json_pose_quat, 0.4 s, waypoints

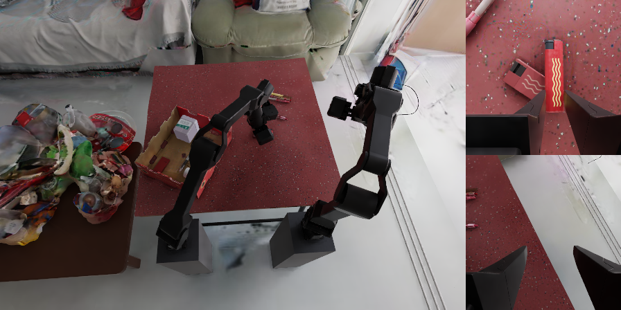R 308 -386 221, 45 -23 -86, -45 -89 1, 50. L 401 -94 40, 7 -22 -97, -96 -29 0, 16. Camera -174 43 879, 49 -2 -87, -6 -100 -1
{"right": {"position": [0.308, -0.386, 0.221], "rotation": [0.064, 0.939, -0.221, 0.254], "gripper": 0.050}, "left": {"position": [0.401, -0.094, 0.040], "rotation": [0.068, 0.799, -0.590, 0.093], "gripper": 0.016}}

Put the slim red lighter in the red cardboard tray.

{"right": {"rotation": [0.065, 0.939, -0.220, 0.255], "gripper": 0.051}, "left": {"position": [0.402, -0.093, 0.076], "rotation": [0.070, 0.799, -0.590, 0.094], "gripper": 0.000}}
